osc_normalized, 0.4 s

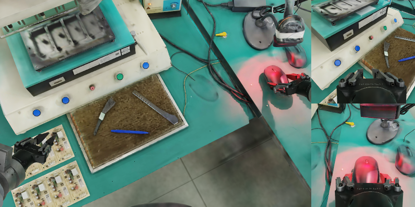R 539 -418 67, 59 26 -76, 40 -92 0, 71. L 340 321 143, 65 -24 -72, -35 -94 -1, 23. Camera 88 16 1037, 36 -1 -93, -3 -100 0

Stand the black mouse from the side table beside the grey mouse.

[0.004, -0.033, -0.081, 0.000, -0.001, 0.010, 0.41, 0.000, 0.000, 0.000, 0.000, 0.000, 0.000, 0.55]
